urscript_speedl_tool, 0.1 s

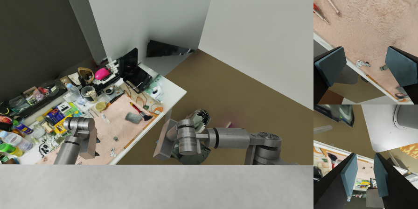R 12 690 233, -29 95 9, -31 -1 -95, 25. L -320 801 256, 4 100 -2, -15 3 99, 66. Base. Camera 875, 1 83 56, 100 -1 0

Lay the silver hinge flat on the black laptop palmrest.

speedl(in_tool([0.000, 0.000, 0.000, 0.00, 0.00, 0.00]), a=5) # right
rq_move(173) # right
speedl(in_tool([-0.161, 0.015, -0.023, -0.06, -0.02, 0.83]), a=5) # left
rq_move(53) # left
set_base([0.000, 0.000, 0.00])
